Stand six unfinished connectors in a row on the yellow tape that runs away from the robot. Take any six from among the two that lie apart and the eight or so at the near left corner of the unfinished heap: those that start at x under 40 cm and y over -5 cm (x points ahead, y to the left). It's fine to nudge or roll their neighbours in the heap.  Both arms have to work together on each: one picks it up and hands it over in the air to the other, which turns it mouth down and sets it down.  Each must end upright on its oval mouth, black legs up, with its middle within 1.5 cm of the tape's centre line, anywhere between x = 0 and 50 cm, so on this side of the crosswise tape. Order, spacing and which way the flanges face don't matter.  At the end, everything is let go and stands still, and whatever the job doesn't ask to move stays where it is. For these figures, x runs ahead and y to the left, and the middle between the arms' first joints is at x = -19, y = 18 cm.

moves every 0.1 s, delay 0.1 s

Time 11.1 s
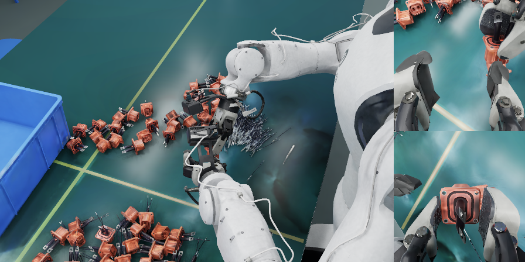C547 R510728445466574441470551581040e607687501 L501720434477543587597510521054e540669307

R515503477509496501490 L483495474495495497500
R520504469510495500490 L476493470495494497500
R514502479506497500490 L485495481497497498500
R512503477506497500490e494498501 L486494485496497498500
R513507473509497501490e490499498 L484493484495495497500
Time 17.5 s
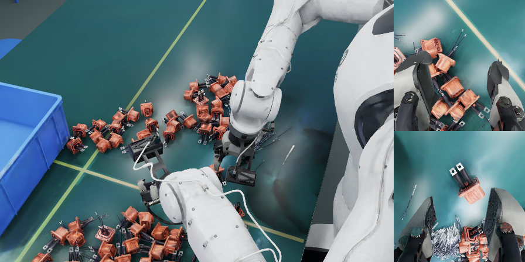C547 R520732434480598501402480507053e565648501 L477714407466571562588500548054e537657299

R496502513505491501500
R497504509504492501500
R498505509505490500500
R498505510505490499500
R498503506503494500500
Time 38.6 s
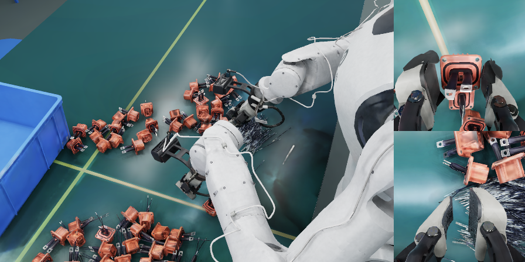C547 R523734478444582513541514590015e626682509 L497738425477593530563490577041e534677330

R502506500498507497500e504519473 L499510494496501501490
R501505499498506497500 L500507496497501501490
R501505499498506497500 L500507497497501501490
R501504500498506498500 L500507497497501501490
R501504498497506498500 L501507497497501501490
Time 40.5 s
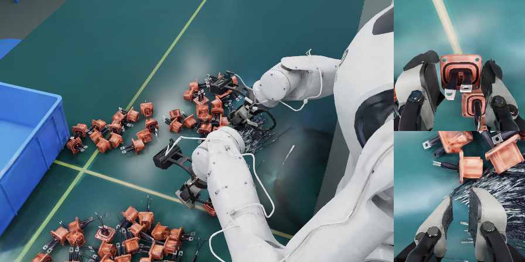C547 R523738478452586519558515580015e627694491 L497744421474594522565500576041e533677331

R489513503503500497500e489508482 L502501498502500499500
R488514504e495510474 L503501497503500498500
R494515503 L502504498
R496511504 L500506499502500499500
R497506503e501506481 L499508500
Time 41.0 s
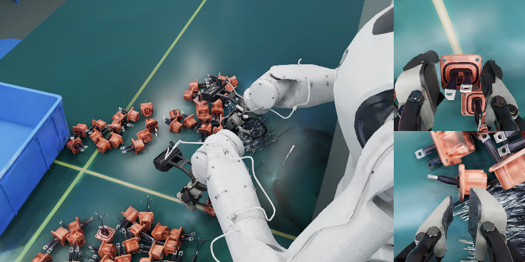C547 R519744480455586522558510581015e624697484 L497745421477594525565496575041e534678330

R498503502e502507477 L499508501
R501503499 L499507502
L500505502
R500501501501500500484e501503485 L500504501
R500501501501500500484e501504481 L500502501
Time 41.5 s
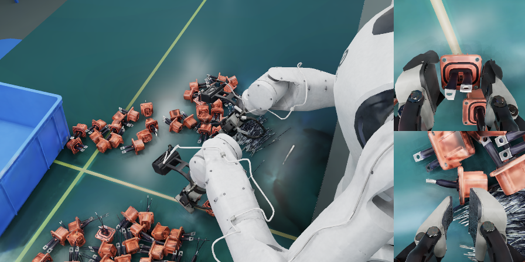C547 R518745481454586522558510581011e624699478 L497748421477594525565496576041e535678330

R501502498499501500494 L500501501500500500514
R501502500 L501501501500500500512
L501501500500500499508
hold
hold
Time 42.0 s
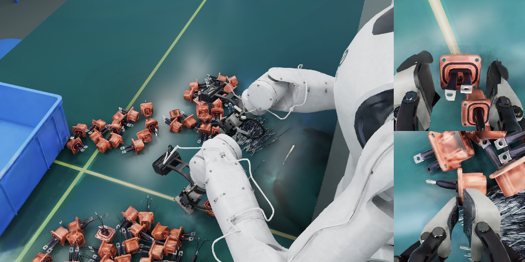C547 R518745480454586522558510581003e624699474 L497748421477594525565496576052e535678330

hold
R501493500 L500489500
R501485500 L500477500
R497475498497496500497 L498466502503504503500
R492467497495491501497e491500501 L498461503506507505500
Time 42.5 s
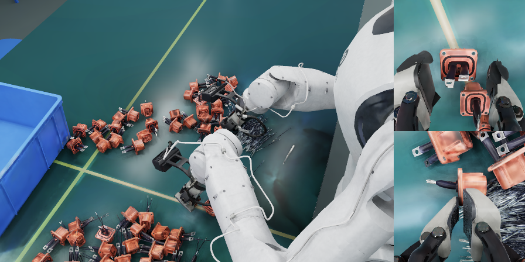C547 R520743479456588520557510581003e624699475 L497743421478594526566495575052e534677329

R486468494492488502497e487499504 L499467505509510506500
R483474489489487502497 L499474508511511507500
R481481487489485501497 L499486508512512507500
R479487486490486501497 L500494509511512507500
R479491483489486500497e476493518 L500499508510511506500
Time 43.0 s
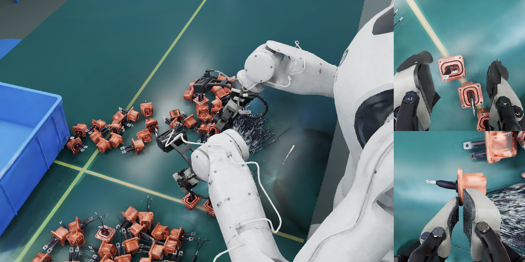C547 R514732472455589492536526590003e617698479 L496729426474584547580492559052e535674320

R478492482489485500497e475491521 L501500509511512506500
R478494485490485501497 L500501510511512507500
R478494483489485501497 L500503510510511507500
R480494483490486501497e473489513 L500502513509510506500
R481493486492489501497e476487517 L501502513508509505500
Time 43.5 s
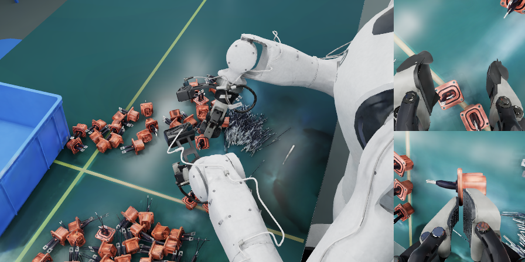C547 R506731460463584460511546588003e605695484 L496728432476569568592493539052e538674315

R485496492495491500497 L501500512507507504500
R487496492494491501497 L501500511506507503500
R489495492494492501497 L501500509505506503500
R490496494495494501497e486487514 L500499507505505503500
R491495495496494501497e487486518 L500498507504505503500
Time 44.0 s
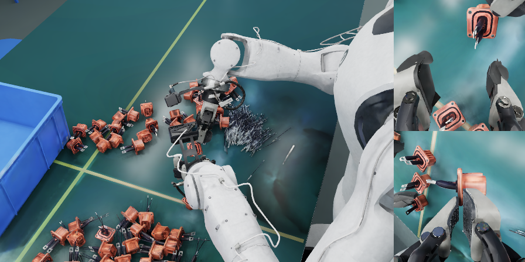C547 R500730454472578444498558582003e596690488 L497728438481559579597496526052e538674316

R494498499499494500497 L499499506503504503500
R493497496497494501497 L500498507505505503500
R493496494494492501497 L501498508506506503500
R494497496495494501497e487486512 L500500505504504503500
R494497499e493489513 L499500502
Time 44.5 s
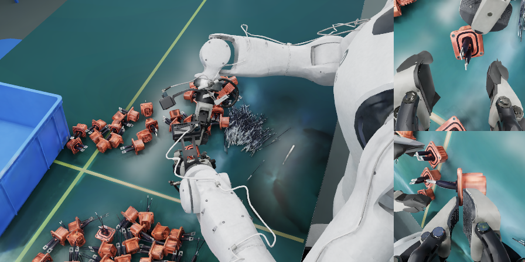C547 R499729451479573434489565575003e590686492 L497727441486551585599500517052e538675317

R497499504
R497498500
R497497500
R497497500
R497498499
R498498499
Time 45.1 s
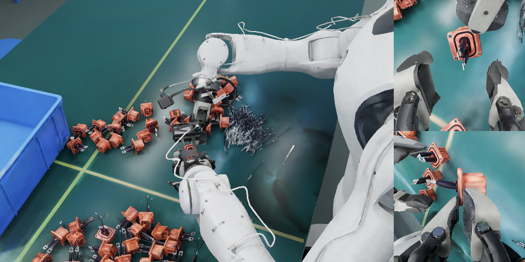C547 R498729452480573434489565575003e589684495 L497727441486550585599500516052e537675318

hold
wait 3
L501504506
L501508512499500499500
L500511517
Re499491513 L497513519
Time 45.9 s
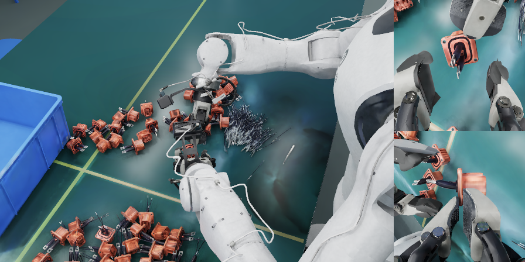C547 R498729452479572434488565575003e589683495 L497729445487550585599500516052e537676321

Re499489515 L498512516
R502503503 L498507512
L498504507
L499502504
Re499492510 L500501501500501500472
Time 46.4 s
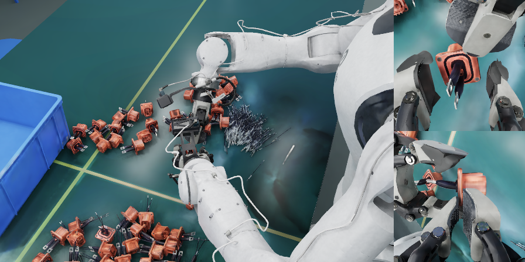C547 R497728452479573434488565575003e589681498 L496733451486551585599500516052e536678328

Re499492510 L500500500500501500472
R500500503 L500500500500500500480
L500500500500500500480
L500501500500500500480
R500500501500500500514
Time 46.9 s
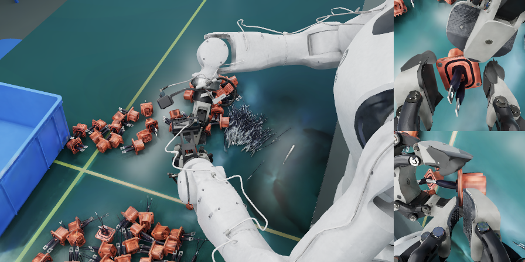C547 R498728451479572434488565575003e589680500 L496733451487551585599500515045e536678328

R499500501500500500513
R499500500500500500510
hold
hold
hold
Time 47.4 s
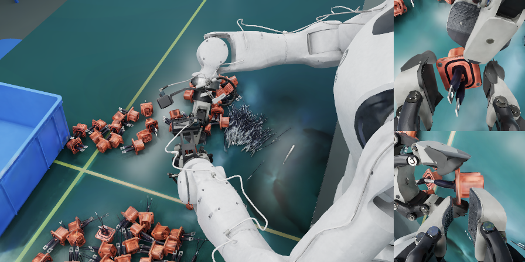C547 R498729452479573434488565575015e588679501 L496733451487551585599500515045e536679328

hold
R501497504503496501500 L500501498497497498490
R503494508506492501500 L499503497495494497490
R504491515509487502500 L499503495493492495490
R505490520511485503500e488477516 L499503493492491494490
R505493526511485503500e490474519 L497500490492491494490
R507497531512484503500 L496500487492491494490
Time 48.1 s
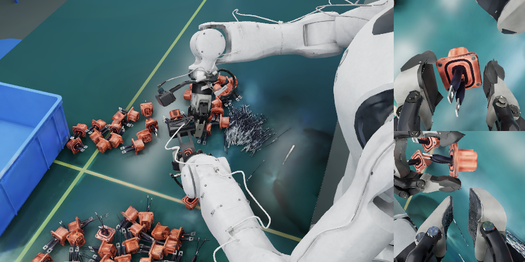C547 R500725458489580441470554579015e584673504 L495735448481562576596495528045e536679328

R509502529512484503540 L494498485491490494490
R508504526512485503540 L493497484491490494490
R508505523512485503527e495480511 L493495486492491494490
R507505522511484503507e495478512 L492495487492490494490
R506506522512484503500 L493495488491490494490
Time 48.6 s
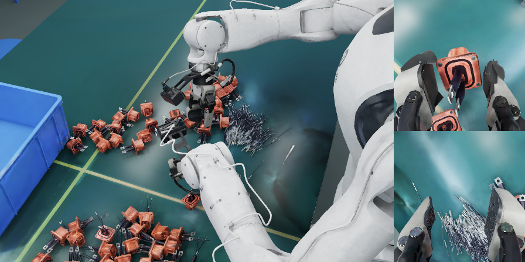C547 R504727470499590456445536575054e582665509 L492735440476575561588491546045e535678328

R505506519512485503500 L495494490491491494490
R506506516511484502500 L495493491492491495490
R505505514511484503500e495483506 L494494491492490495490
R503505511511484503500e494481507 L495494492492490494490
R503505512512483503500 L495494493492490494490
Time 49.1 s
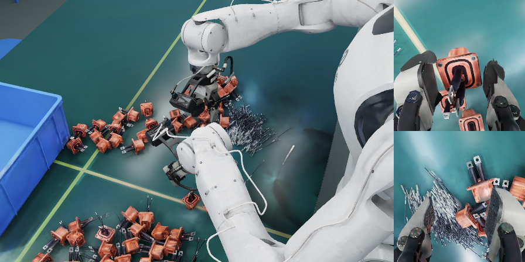C547 R506730479503597475423518561055e580659512 L489734434475587543577491563045e532677332

R502506509512484503500 L495497493491490494490
R502507506511484503500 L495500492491491494490
R501508503511483503500e493486501 L495508491491491494490
R501509502510484503500e492484501 L494513490492491495490
R501504504507490501500 L497510493495494496490
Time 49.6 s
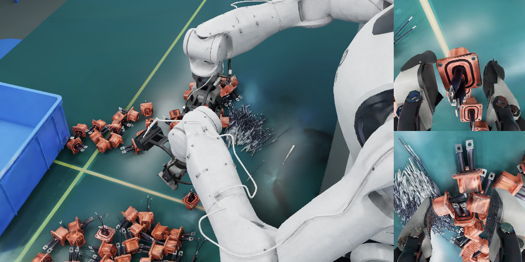C547 R507734483502600496408503539055e578654513 L486735429479594525564494576045e528675339

R500503501505493501500 L498509495496495497490
R499503500506492502500 L499510496495495497490e492493508
R500504498505492501500e493488499 L500510496495496497490e491491507
R501504497504493501500e492485499 L497506497496497498490
R499501501504495501500 L498505498498497498490
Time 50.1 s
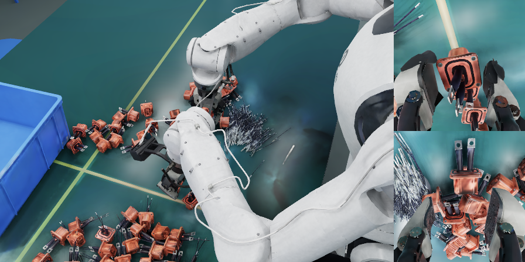C547 R507736483499600506403498525055e575650512 L485741426482597515557497582045e526673343

R499501500504495501500 L500505498498497498490
R499502499504494501500 L501506498497497498490
R500502498504494501500 L501507498496496497490e493493508
R500501498503495501500e495490499 L500505499497497498490e492491507
R501501498501497500500e495490499 L497501499
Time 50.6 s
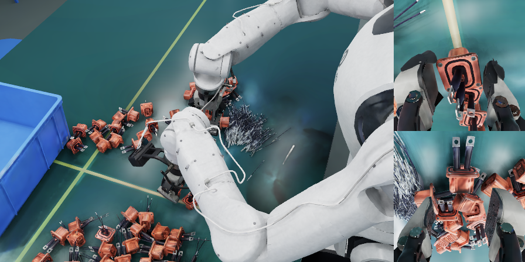C547 R507737483496599512402494516055e574648512 L486744425486599510552499586045e525671346

hold
hold
hold
hold
R499507500497502503500 L500502501500500501507
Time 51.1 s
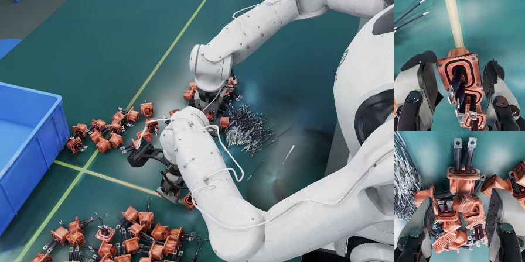C547 R507737483496599513401494515055e573646512 L485744425485599509552500586045e524670347

R498515501495504506500 L500506501
R500524503496504504500 L500510501500500501500
R501528502497502501500 L501513500
R501523502 L501511499
R501517502 L501508499
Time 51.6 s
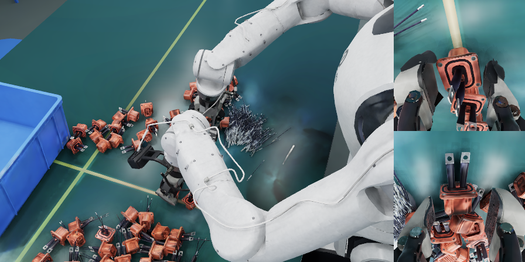C547 R505745484490599507402489519055e575650512 L484747425484598509551501586045e525671348

R501511500 L501505500
R501507500 L501504500
R501504500500501500469 L501502500500500500514
R501502500500501500469 L501502500500500500508
R502502500500500500481 L501502500
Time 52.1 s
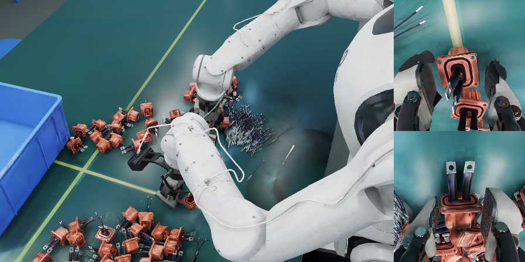C547 R505749484490599507403489520043e575652511 L484749425483598509551501586052e525672348

R502502500500500500482 L502501500e497497499
R501502500500500500482 Le497497499
R501501500500500500482 L498499499
R501493500 L498488500
R501484500 L500478500
